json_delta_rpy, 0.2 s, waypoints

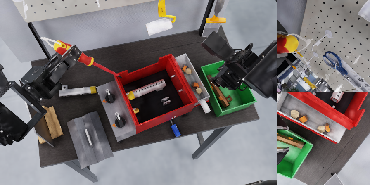R 458 -291 167, 39 4 -92, 56 -81 20, 34. L 520 116 369, 66 -75 -6, -54 -52 67, 31. Camera 142 44 953, 38 -10 -92, -25 -97 0

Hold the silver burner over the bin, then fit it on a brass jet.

{"right": {"position": {"x": 2.2, "y": 23.6, "z": 15.9}, "rotation": {"roll": 0.0, "pitch": 1.0, "yaw": 9.4}}, "left": {"position": {"x": 0.0, "y": -0.1, "z": 0.0}, "rotation": {"roll": -0.1, "pitch": 0.0, "yaw": 0.0}, "grip": 0.00}}
